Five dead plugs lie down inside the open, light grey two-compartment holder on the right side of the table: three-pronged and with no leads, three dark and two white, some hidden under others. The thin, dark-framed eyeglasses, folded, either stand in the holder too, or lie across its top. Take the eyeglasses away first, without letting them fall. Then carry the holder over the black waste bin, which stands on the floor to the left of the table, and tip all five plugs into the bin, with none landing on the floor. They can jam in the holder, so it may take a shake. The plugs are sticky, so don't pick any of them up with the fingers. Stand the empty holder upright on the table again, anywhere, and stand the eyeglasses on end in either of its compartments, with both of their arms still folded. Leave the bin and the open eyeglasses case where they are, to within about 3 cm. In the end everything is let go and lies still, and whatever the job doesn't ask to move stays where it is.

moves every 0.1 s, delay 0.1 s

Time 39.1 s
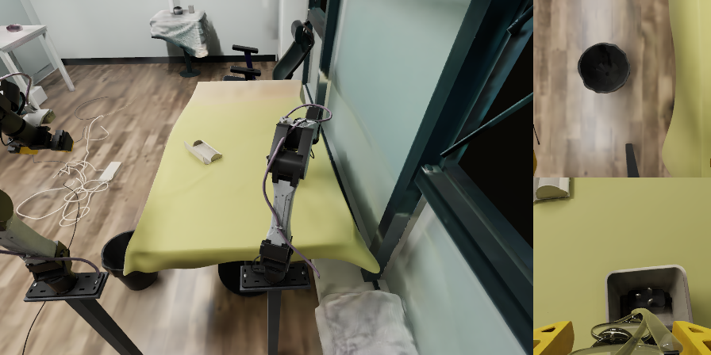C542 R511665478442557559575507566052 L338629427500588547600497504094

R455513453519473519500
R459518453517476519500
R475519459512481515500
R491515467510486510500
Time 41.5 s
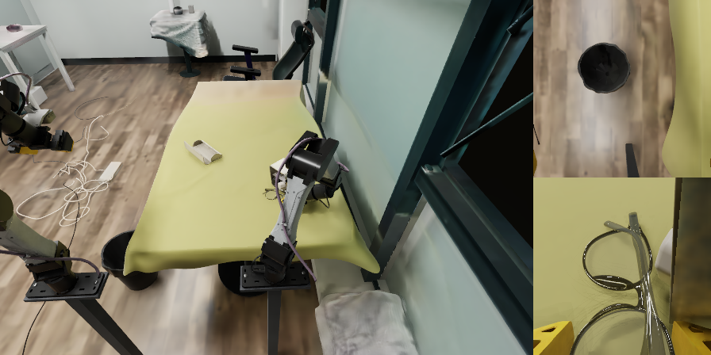C542 R519700446427556539549504587061 L338629427500588547600497504094

R502499504501500499520
R501496505
R501495506
R500495505
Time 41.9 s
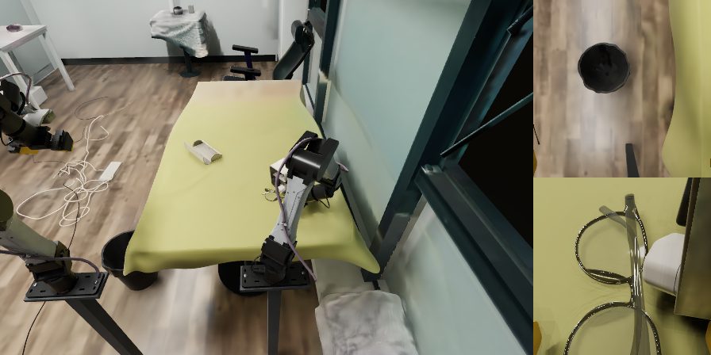C542 R519701446428559537549505587089 L338629427500588547600497504094

R501495505
R501495505
R501495505
R501496504
R501496504
R501497503
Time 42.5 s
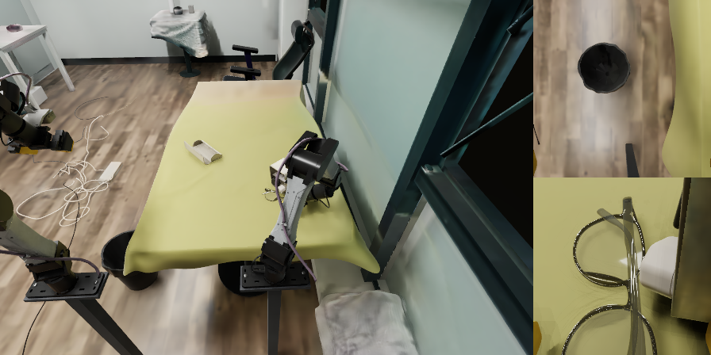C542 R519701446428559538549504587089 L338629427500588547600497504094

R500498502
hold
hold
hold
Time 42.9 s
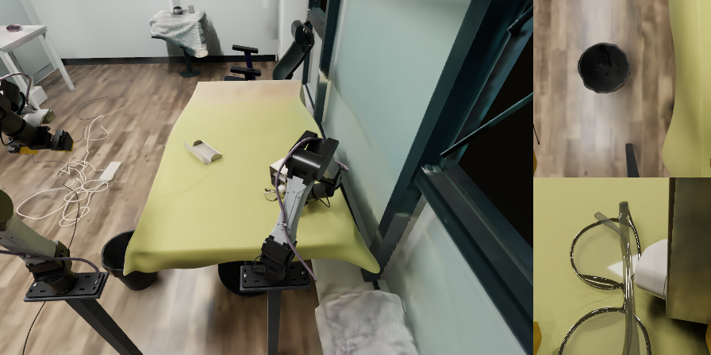C542 R520700447428558539549504587089 L338629427500588547600497504094

R503497498
R506495497
R514488493
R520484489
R521478485499508494500
